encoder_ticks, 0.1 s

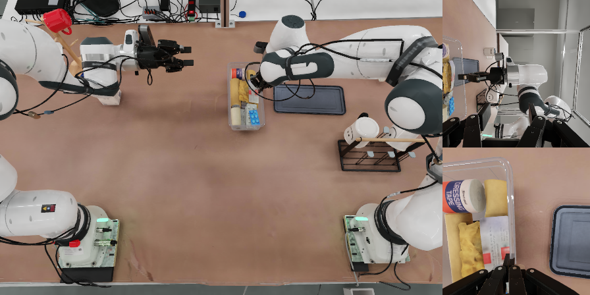R joints 28 32 6 -105 8 141 27, 535 -132 88, -2 15 -99, 1 -99 -15, 3. L joints 2 21 -19 -122 -97 105 54, 530 134 305, 2 -100 0, 0 0 100, 61. Camera -85 18 1038, 36 1 -93, 0 -100 -2
2368,2415,2122,851,2143,3656,2358,3,2070,2292,1837,664,942,3244,2659,61

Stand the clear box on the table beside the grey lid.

2376,2456,2116,891,2131,3663,2362,0,2070,2292,1837,664,942,3244,2659,60
